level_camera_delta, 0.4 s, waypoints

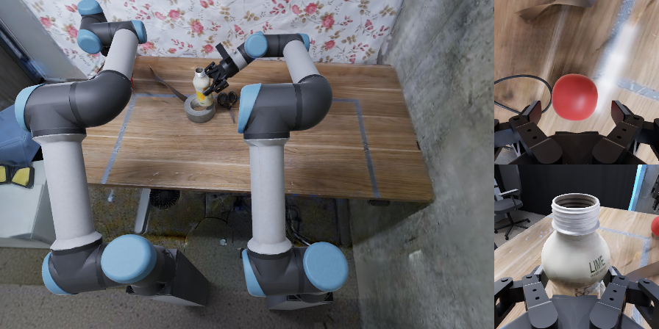R -169 790 805, -81 43 -40, -42 5 90, 62. L -551 848 950, 0 100 0, 29 0 -96, 85. Camera 947, 1 87 49, 100 -1 0

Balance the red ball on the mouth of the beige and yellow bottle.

R484498503504494504461 L492510499500502500501
